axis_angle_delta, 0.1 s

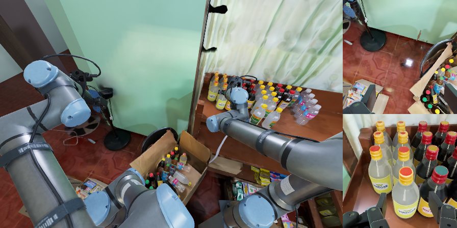R 649 -340 640, 80 -20 -57, -24 -97 0, 57. L 376 395 746, 48 0 -88, 2 -100 1, 88. Camera -109 41 1237, 68 -1 -74, 1 -100 3

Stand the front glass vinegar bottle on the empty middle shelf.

right position: 2.3 -0.8 -1.2; rotation: 0.20 -0.28 -0.94 0.1; gripper: 5.8
